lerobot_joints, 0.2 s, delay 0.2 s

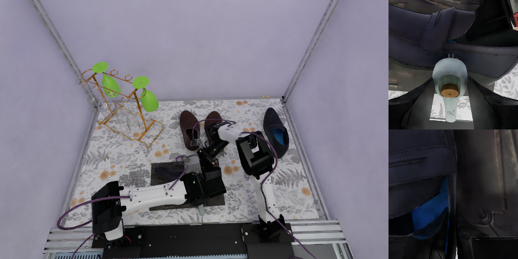R joints 24 132 93 -66 -56 -42, 267 -50 43, -47 69 -55, 61 -20 -77, 8. L joints -74 100 79 -56 -41 -82, 182 -16 123, 68 4 -73, 17 -98 10, 43. Camera -123 -7 973, 56 -1 -83, -2 -100 0
{"right_j1.pos": 23.6, "right_j2.pos": 132.4, "right_j3.pos": 92.6, "right_j4.pos": -66.2, "right_j5.pos": -55.8, "right_j6.pos": -42.0, "right_grip.pos": 9, "left_j1.pos": -74.4, "left_j2.pos": 100.2, "left_j3.pos": 78.7, "left_j4.pos": -56.2, "left_j5.pos": -41.3, "left_j6.pos": -81.9, "left_grip.pos": 47}

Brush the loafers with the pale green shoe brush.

{"right_j1.pos": 24.3, "right_j2.pos": 132.8, "right_j3.pos": 92.0, "right_j4.pos": -65.6, "right_j5.pos": -55.4, "right_j6.pos": -42.6, "right_grip.pos": 0, "left_j1.pos": -56.3, "left_j2.pos": 83.8, "left_j3.pos": 64.3, "left_j4.pos": -51.6, "left_j5.pos": -29.3, "left_j6.pos": -55.8, "left_grip.pos": 0}
